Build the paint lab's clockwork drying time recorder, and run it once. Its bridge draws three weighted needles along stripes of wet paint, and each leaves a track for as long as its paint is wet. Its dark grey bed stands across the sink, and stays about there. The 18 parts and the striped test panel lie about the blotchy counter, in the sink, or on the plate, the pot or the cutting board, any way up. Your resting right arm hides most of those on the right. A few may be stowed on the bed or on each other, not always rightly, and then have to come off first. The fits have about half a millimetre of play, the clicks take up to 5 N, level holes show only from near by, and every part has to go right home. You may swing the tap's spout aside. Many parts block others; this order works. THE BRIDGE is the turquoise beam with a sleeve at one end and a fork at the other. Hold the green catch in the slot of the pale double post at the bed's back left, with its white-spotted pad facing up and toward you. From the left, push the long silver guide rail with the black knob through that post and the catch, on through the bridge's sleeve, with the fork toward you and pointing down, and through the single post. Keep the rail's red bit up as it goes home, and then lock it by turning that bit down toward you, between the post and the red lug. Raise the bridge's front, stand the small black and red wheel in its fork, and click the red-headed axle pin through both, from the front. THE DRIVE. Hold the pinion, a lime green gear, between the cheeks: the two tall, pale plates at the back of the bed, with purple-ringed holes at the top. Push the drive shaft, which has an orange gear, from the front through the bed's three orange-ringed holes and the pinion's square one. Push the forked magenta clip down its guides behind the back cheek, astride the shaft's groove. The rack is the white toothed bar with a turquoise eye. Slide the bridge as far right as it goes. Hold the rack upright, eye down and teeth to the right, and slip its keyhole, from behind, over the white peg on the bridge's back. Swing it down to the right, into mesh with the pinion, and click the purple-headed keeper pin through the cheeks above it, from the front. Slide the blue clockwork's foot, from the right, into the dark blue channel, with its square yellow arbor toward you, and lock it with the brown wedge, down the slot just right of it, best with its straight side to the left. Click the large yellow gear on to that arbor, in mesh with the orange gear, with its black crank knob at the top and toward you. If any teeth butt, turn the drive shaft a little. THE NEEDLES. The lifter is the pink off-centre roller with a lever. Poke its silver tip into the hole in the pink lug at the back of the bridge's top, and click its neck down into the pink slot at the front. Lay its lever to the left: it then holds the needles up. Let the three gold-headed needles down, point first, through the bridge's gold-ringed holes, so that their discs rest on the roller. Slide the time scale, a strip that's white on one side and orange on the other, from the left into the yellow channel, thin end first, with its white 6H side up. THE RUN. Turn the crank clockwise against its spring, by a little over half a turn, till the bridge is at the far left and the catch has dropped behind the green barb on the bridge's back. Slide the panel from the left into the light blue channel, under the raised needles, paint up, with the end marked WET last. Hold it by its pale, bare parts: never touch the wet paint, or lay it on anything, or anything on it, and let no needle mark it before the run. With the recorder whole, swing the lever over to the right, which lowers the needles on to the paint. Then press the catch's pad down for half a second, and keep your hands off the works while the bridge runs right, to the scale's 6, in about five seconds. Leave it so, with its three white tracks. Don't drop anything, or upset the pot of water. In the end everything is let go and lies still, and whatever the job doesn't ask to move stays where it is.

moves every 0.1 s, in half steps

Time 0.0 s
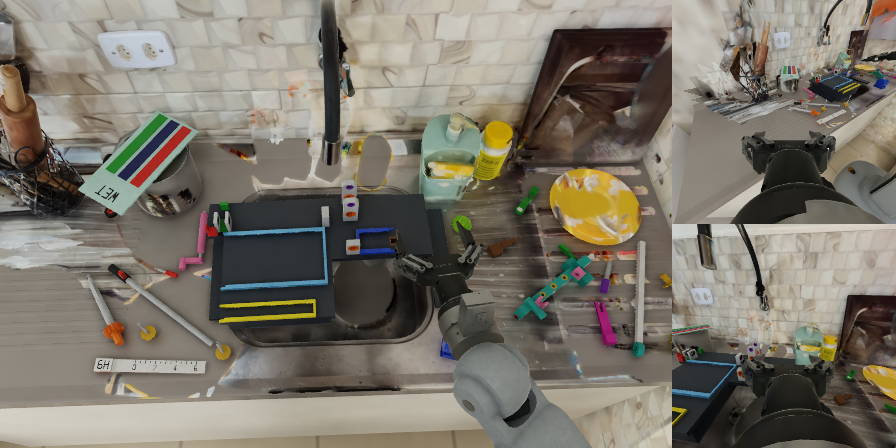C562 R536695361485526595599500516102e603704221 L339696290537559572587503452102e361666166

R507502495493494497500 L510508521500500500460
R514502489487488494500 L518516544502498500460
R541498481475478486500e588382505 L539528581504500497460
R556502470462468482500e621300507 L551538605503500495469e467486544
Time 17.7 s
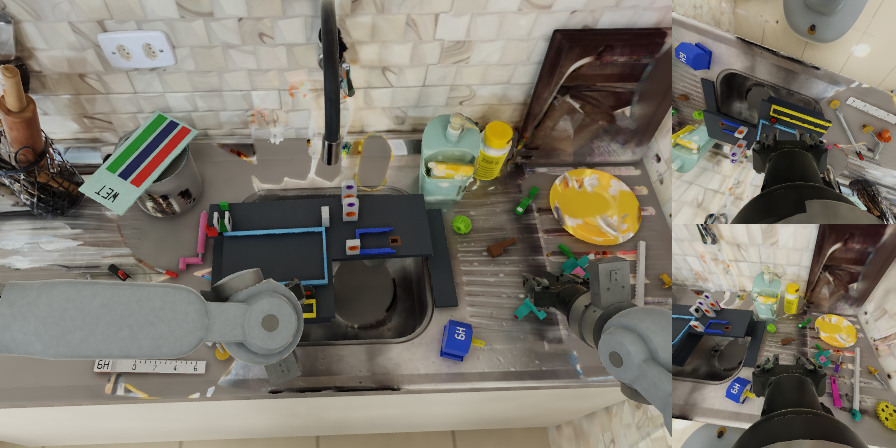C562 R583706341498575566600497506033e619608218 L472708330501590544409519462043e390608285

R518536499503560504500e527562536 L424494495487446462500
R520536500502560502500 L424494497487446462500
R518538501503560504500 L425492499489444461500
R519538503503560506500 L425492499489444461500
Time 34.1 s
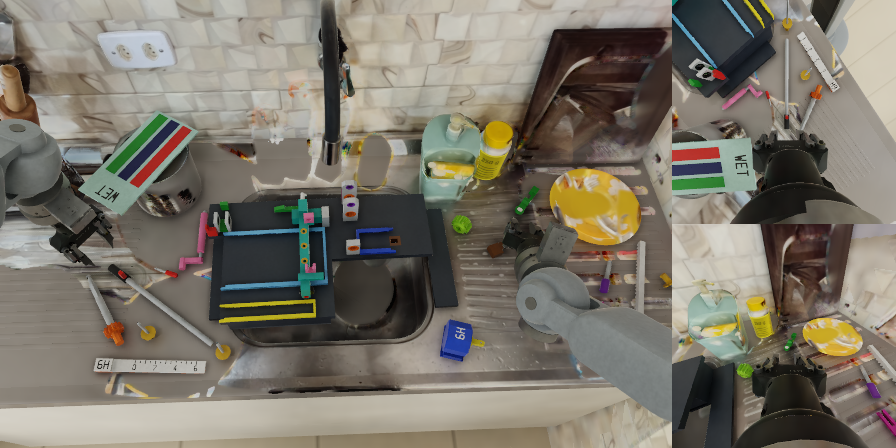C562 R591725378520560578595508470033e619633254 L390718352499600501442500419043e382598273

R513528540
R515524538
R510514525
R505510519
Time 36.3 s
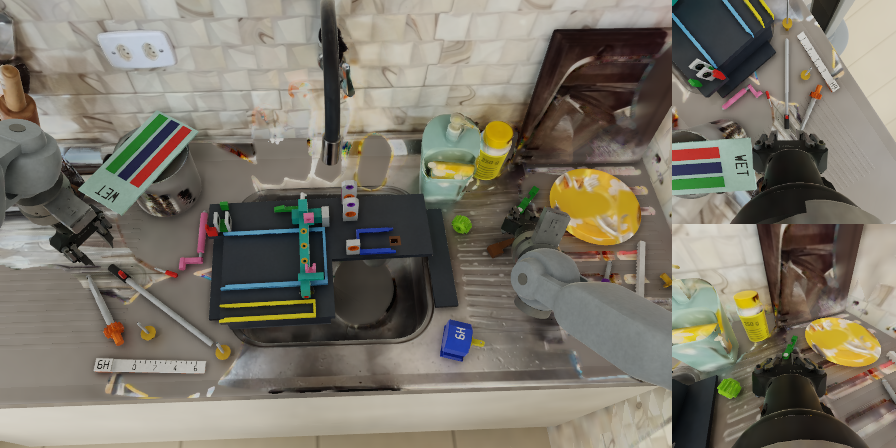C562 R594733390521559578595507469020e614634265 L390718352499600501442500419043e382598273

R498500500500500500479
R502500498500500500484
R502500498500500500484
R502502498500500500484
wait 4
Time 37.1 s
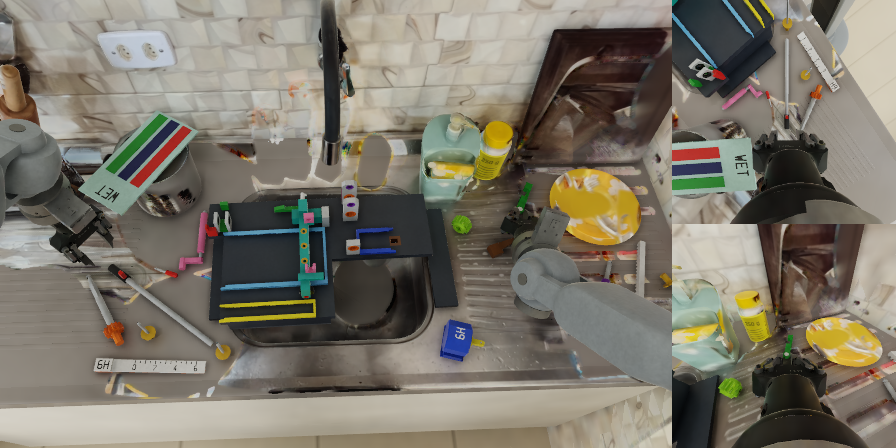C562 R594733390521559578595508469018e614634265 L390718352499600501442500419043e382598273

R500486500 L500500500500500500487
R500470500 L500500500500500500487
R491440494 L500500500500500500491
R479420485
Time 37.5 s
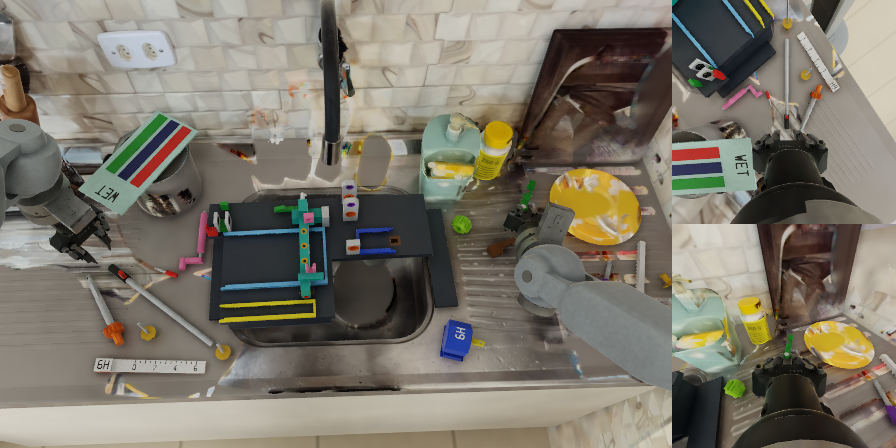C562 R594726388521560577595507469018e615632262 L390718352499600501442500419031e382598273

R447414465
R422416447504496501490
R396428439502492502490
R390436440502492502490
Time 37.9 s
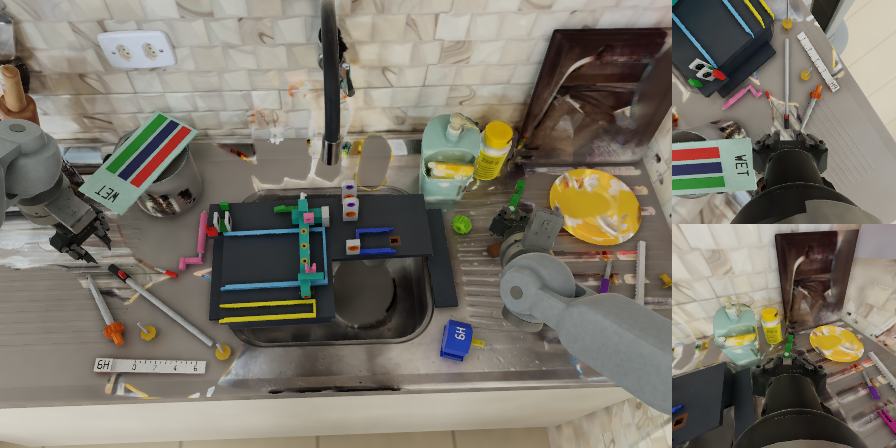C562 R579712377520559578595507470018e618628255 L390718352499600501442500419031e382598273

R381442446502490500490
R377448448502490500490
R371454458504488499490
R367458460504486499490
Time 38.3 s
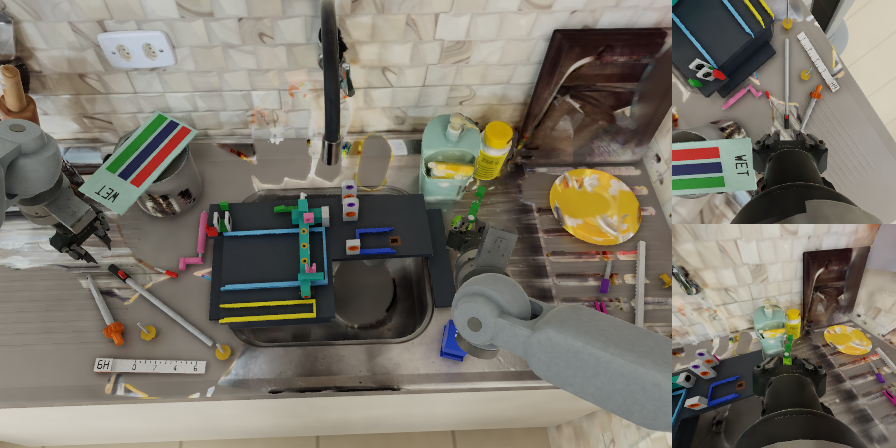C562 R556703367516558580597507475018e614624260 L390718352499600501442500419031e382598273

R367466462502486500490
R364470467502484500490
R363478471504484499490
R363482473504484499490e422462579
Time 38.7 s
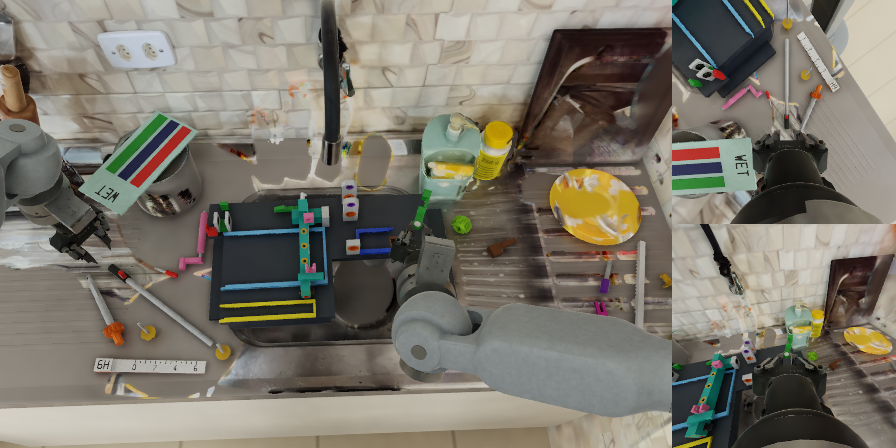C562 R530698360509556582598507484018e603618273 L390718352499600501442500419031e382598273

R360486476502482498490e412462576
R363484481504480497490
R362488488504480499490
R366494491504480499490
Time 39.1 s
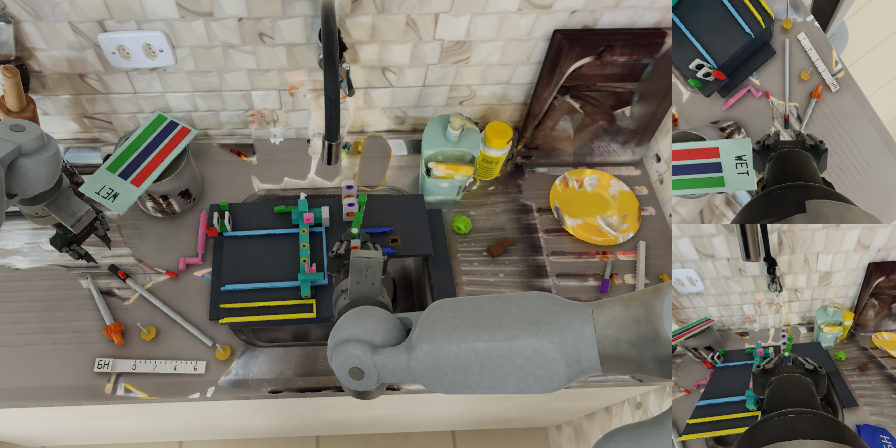C562 R503695357499555584600506498018e586613287 L390718352499600501442500419031e382598273

R364496498506478499490e398482555
R364500502506478497490e397484547
R365500507506474497490
R364502514506472499490
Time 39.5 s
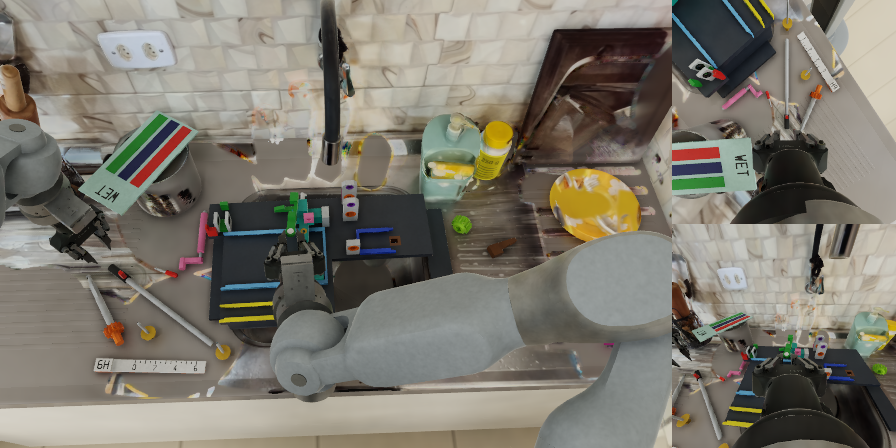C562 R475696357484552584599505515018e567612296 L390718352499600501442500419031e382598273

R368506523506472497490
R369510527506470497490
R382518535506470499490
R397528538506470499490e466554524
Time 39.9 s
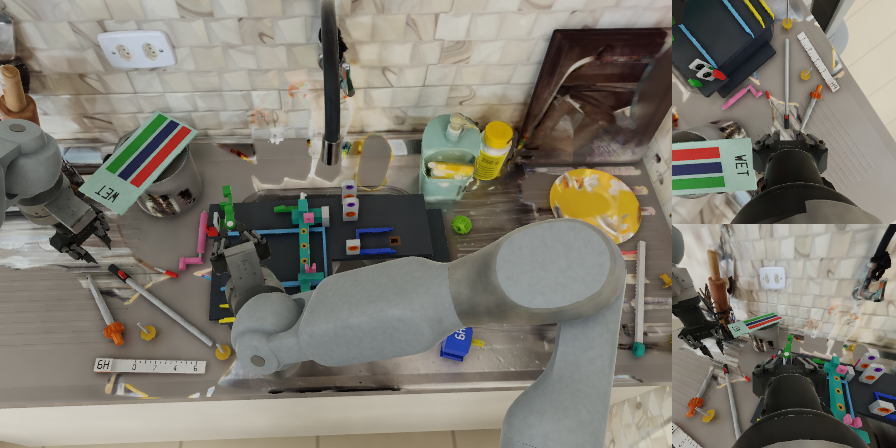C562 R449699362466548581592502538018e555616302 L390718352499600501442500419031e382598273

R446544528504484497490e484562523
R486554513
R494534501
R498512500
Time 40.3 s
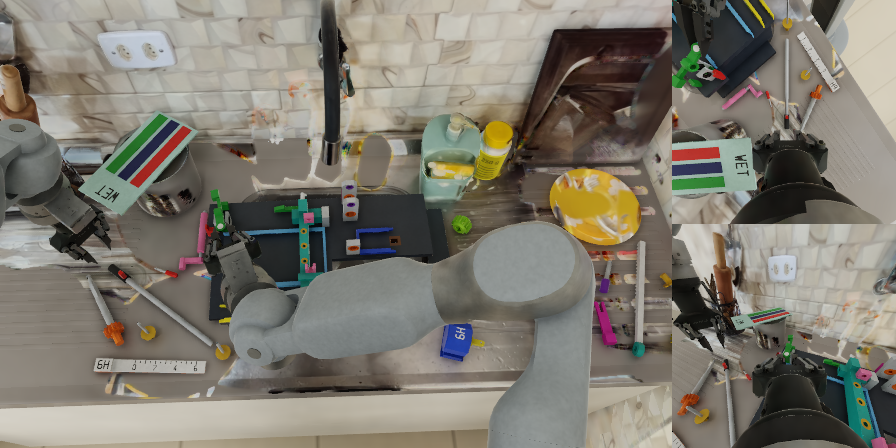C562 R445706364463548579591501542018e553624304 L390718352499600501442500419031e382598273

R496498501
R496498501
R496498501
R496498501
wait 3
L502514500
L502530500
L503546493
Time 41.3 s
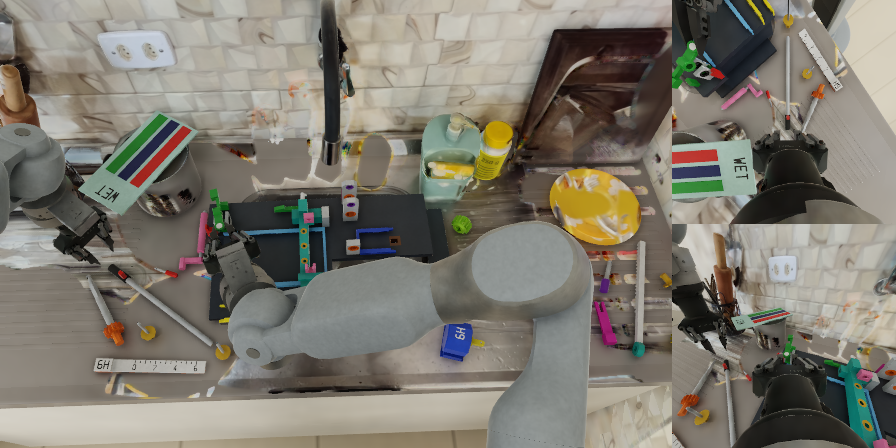C562 R445706364463548579591501542018e553624304 L391721352499600502442501419031e382599274

L503550493
L503546491
L501530492496500503500
L499524494
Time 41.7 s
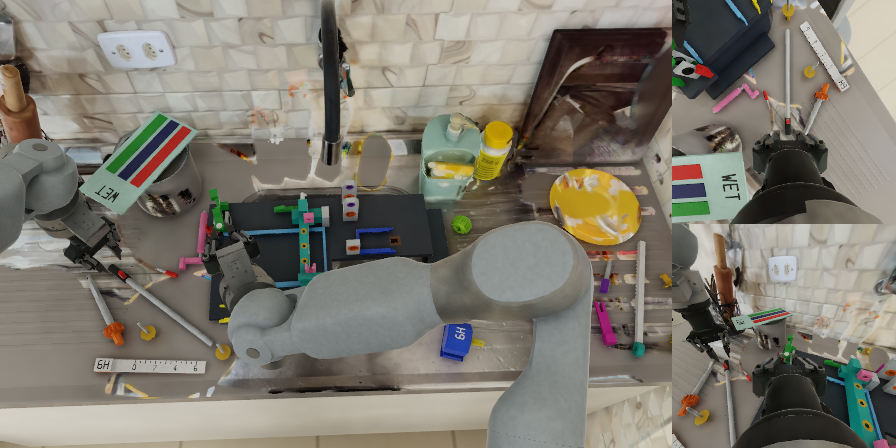C562 R445706364463548579591501542018e553624304 L391728352499600501441500419031e383602277

L498522498
L498522498
L498518498e492514501
L498516498e490512502
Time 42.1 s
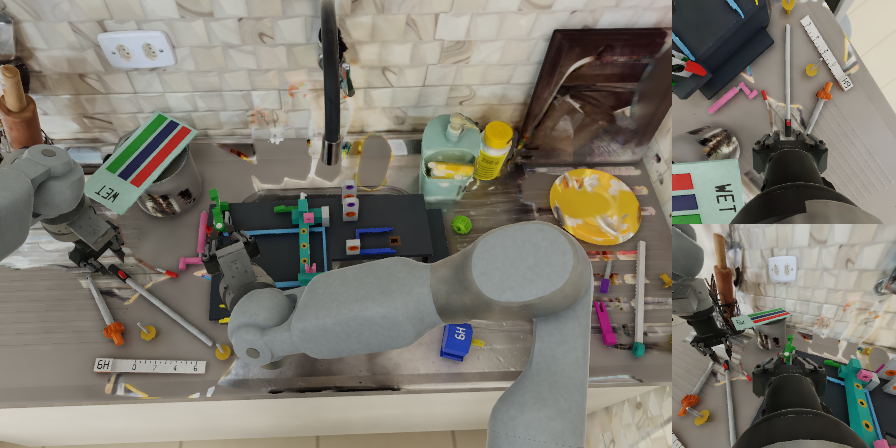C562 R445706364463548579591501542018e553624304 L391732352498600500441499419031e383604278

L497514496
L498514498
L498514498
L498512498
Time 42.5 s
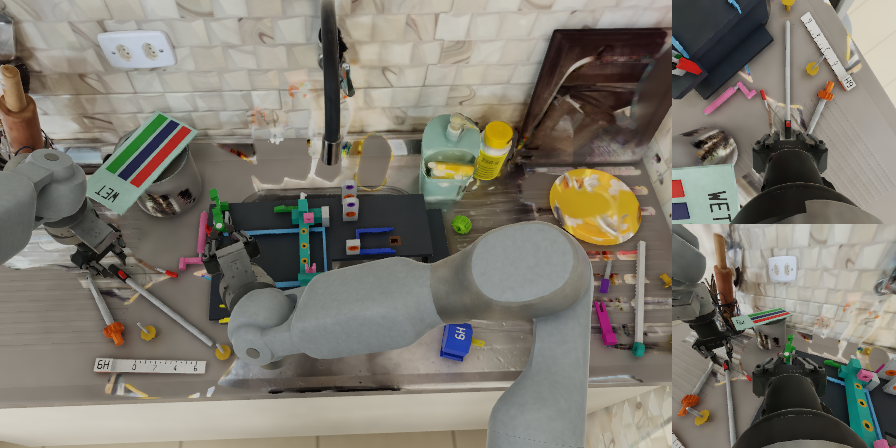C562 R445706364463548579591501542018e553624304 L391734351498600500441499419031e383606279

L498508498
L498504498
hold
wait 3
L500502498500500500469
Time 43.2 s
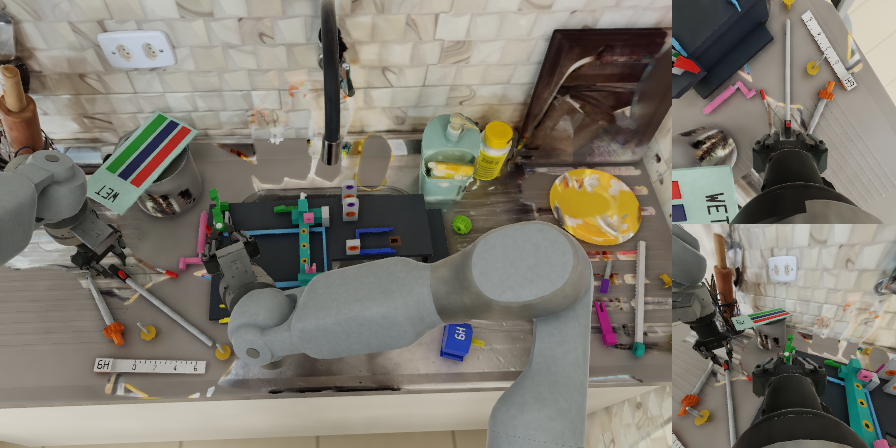C562 R445706364463548579591501542018e553624304 L391735352498600500442499419026e382606279

L500502498500500500469
L500502498500500498480
L500502500500500498485
L500500500500500500485
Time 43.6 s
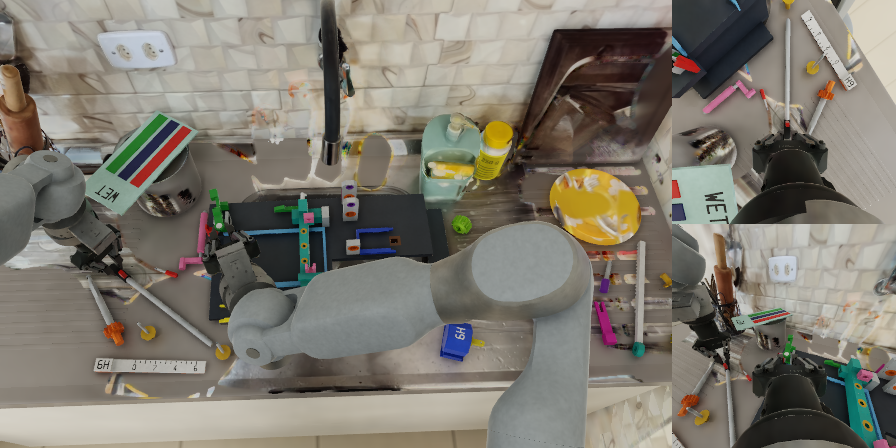C562 R445706364463548579591501542018e553624304 L391735352499600500442500419016e382606279

L502500500500500500485
L502500498
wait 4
L500492500
L500482500
L498462502
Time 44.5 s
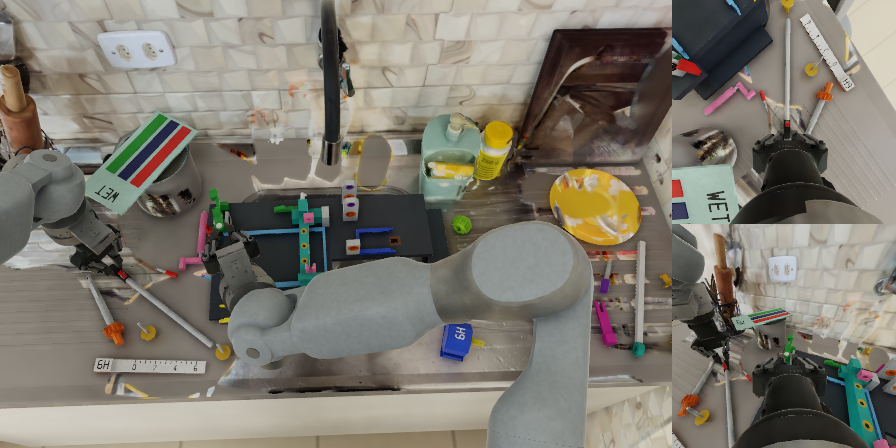C562 R445706364463548579591501542018e553624304 L391733351499600500441499419016e382605278

L499448504
L499454504
L499468504
L500484502
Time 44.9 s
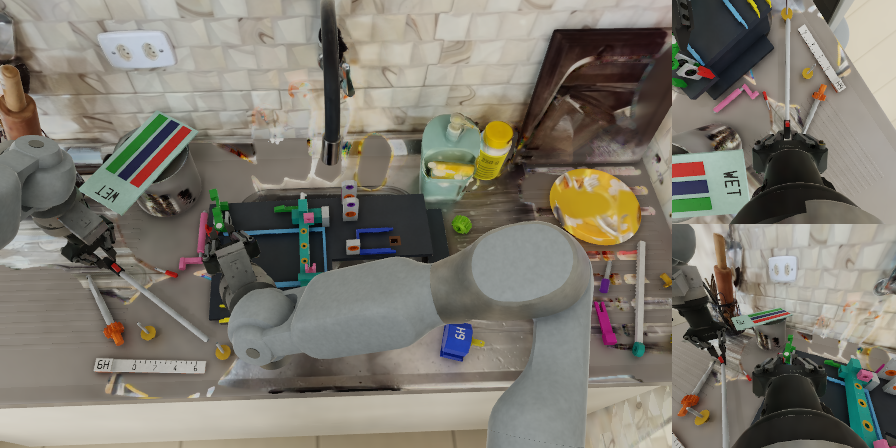C562 R445706364463548579591501542018e553624304 L391726351499600500442499419016e382602276

L498492502
L498496502
L500496502
L500496502
L498496502
L498496502
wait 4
L496484501
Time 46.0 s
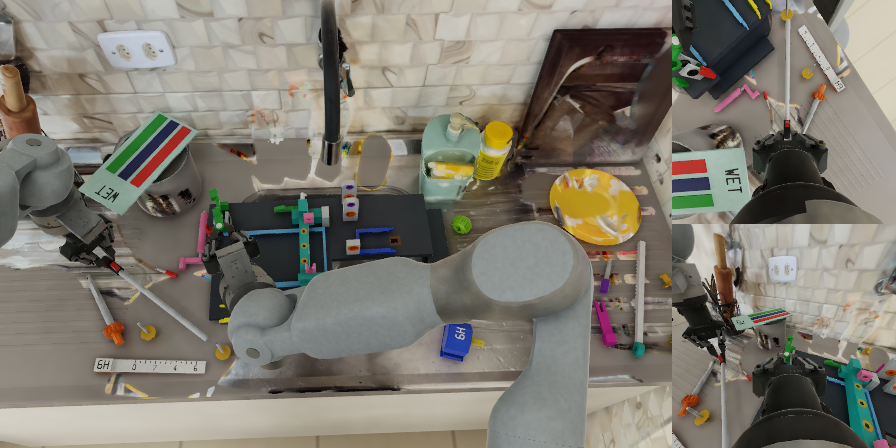C562 R445706364463548579591501542018e553624304 L391725351499600500442499419016e381601275

L492468501
L486444498506496499490
L481432493512494498490
L482456479531486491490
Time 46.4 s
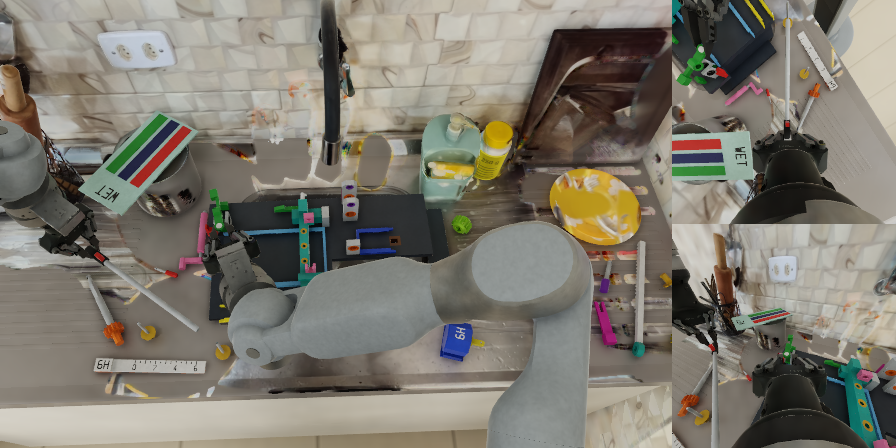C562 R445706364463548579591501542018e553624304 L387713352500600510445508417016e375597265

L486486466546478486490
L492508441550474483490
L504510440551476481490e380578326
L507510448553476480490e390622326
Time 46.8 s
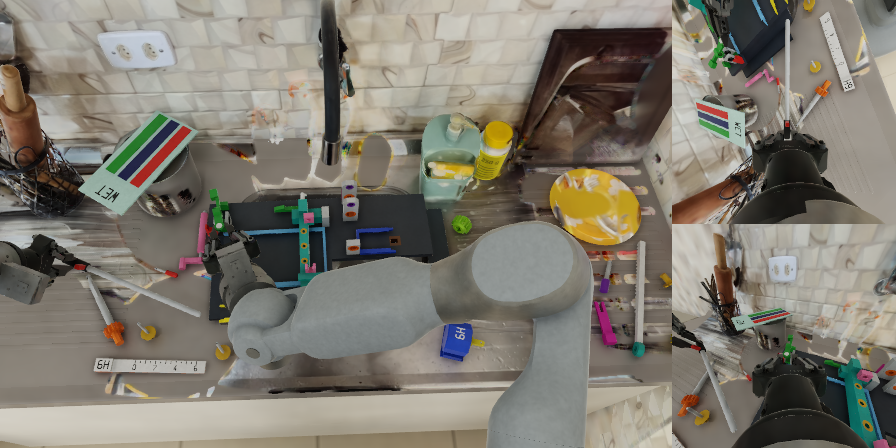C562 R445706364463548579591501542018e553624304 L381712345504587548465547418016e354604233

L509508460555476478490
L506504479555478480490
L493502493556474482490
L480506512548476483490
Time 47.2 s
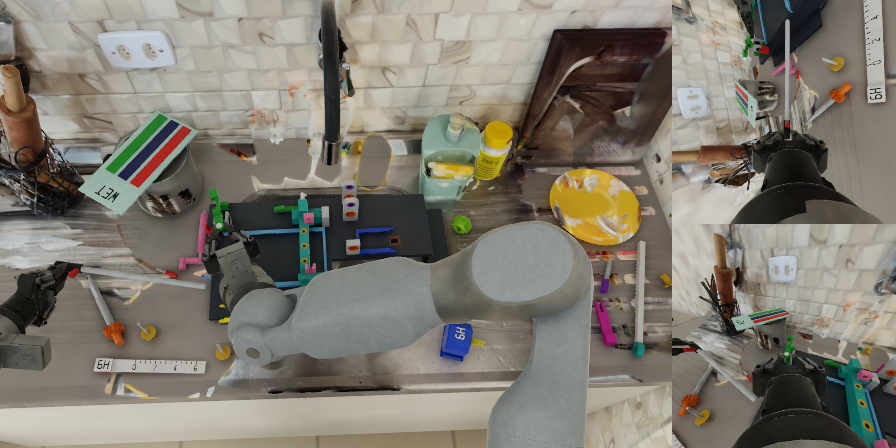C562 R445706364463548579591501542018e553624304 L379711344502560580487580441016e346620213

L475510533544478484490
L466506571536482488490
L458506597527486491490
L471502590520488497490
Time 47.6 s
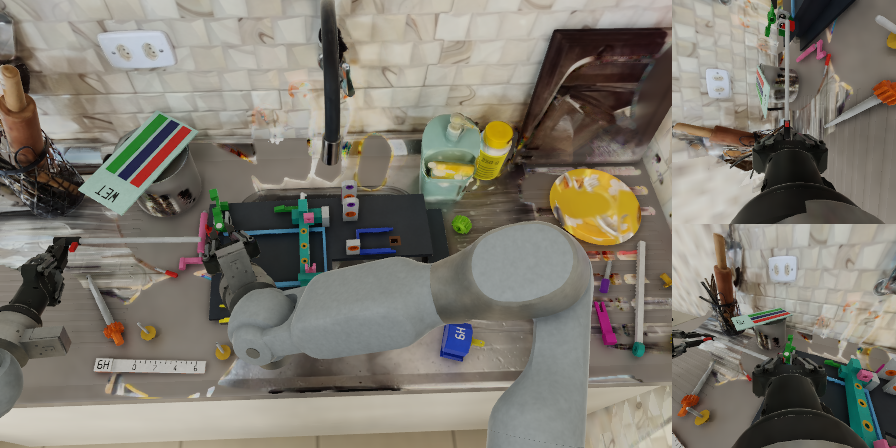C562 R445706364463548579591501542018e553624304 L374713359497539592500592461016e342640216

L494510568512490498490
L506504535506496499490
L496496513
L492492503
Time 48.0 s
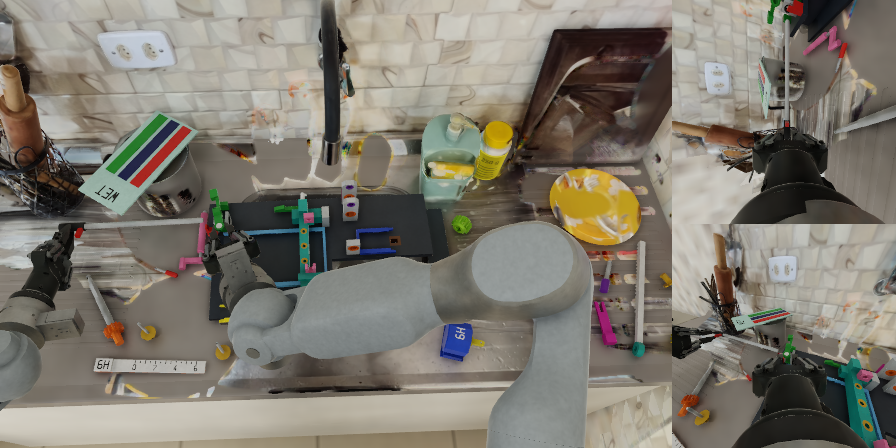C562 R445706364463548579591501542018e553624304 L374714365494536593502593464016e343654218

L498494500
L498494500
L498496500
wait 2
Le499482508
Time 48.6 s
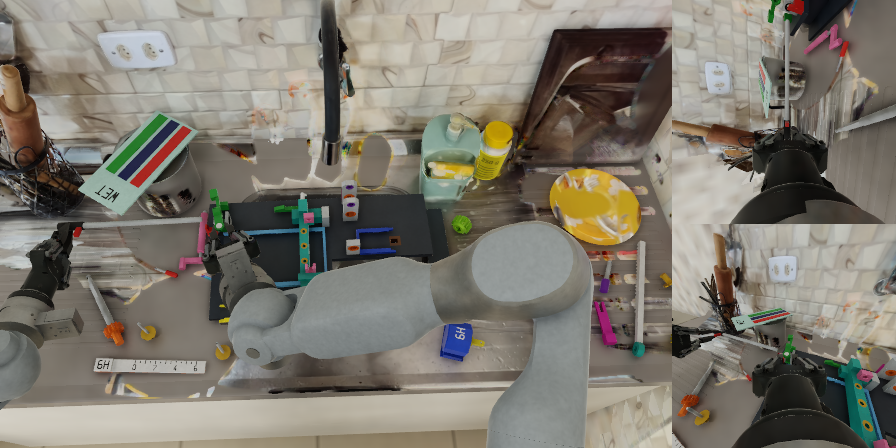C562 R445706364463548579591501542018e553624304 L374714365494535593502594465016e343653219

Le498470514
Le498472514
Le498474513
L492494499e500472512
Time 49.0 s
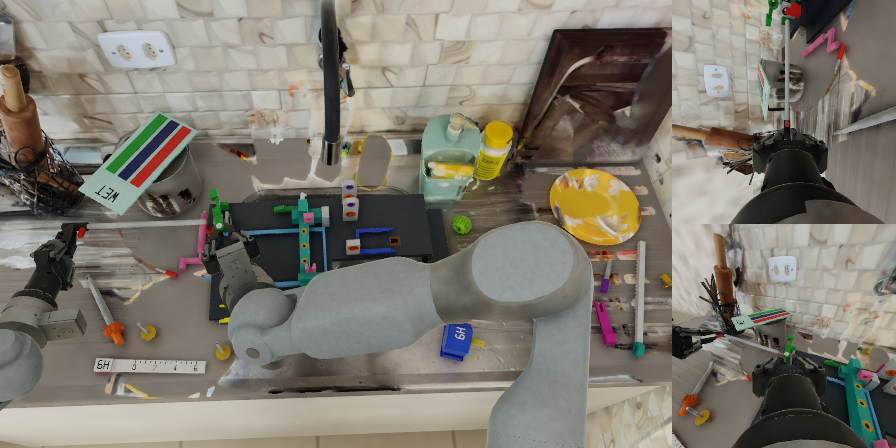C562 R445706364463548579591501542018e553624304 L375715366495536593501593464016e342649221

L490492500e500468512
L490494500e501460518
L492494499e501448526
L494496499e504430536
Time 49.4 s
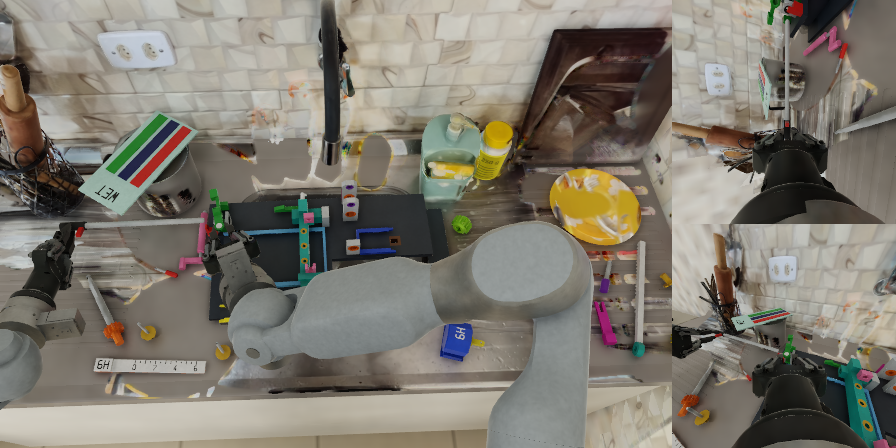C562 R445706364463548579591501542018e553624304 L375714366495535593502594465016e342647222

L494498499e507406550
L494498499e513386563
L494498499e518364578
L494496499e526346593
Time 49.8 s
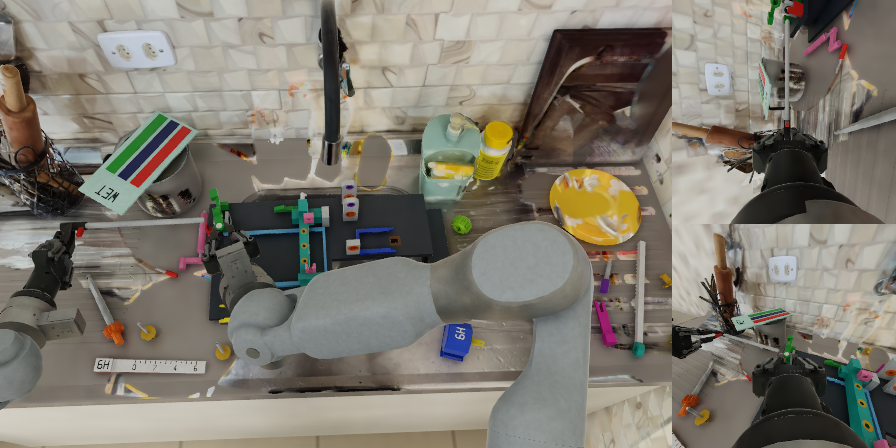C562 R445706364463548579591501542018e553624304 L375714366495535593502594465016e342645223

L492496499e535326608
L489496498e545310620
L485494497e556294632
L477492496e568280644
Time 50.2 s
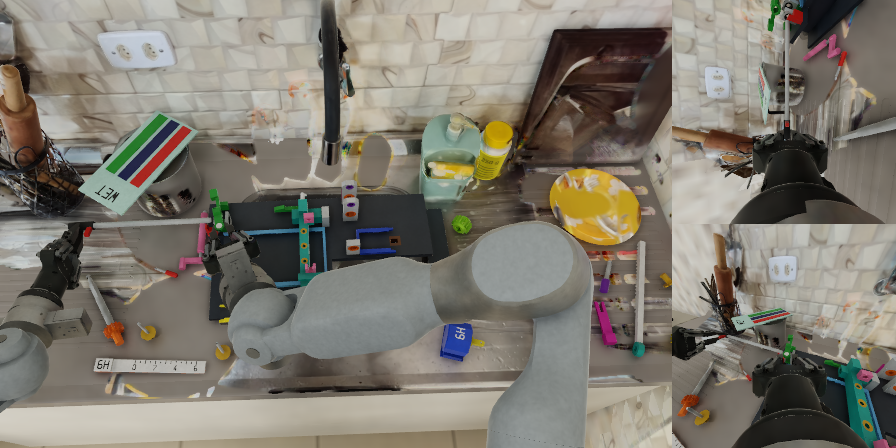C562 R445706364463548579591501542018e553624304 L379715366497536593503593464016e343642228

L466488494e581268650
L450484491499494506490e594262654
L429476488502490510490e606260652
L404468484502486514490e609270635
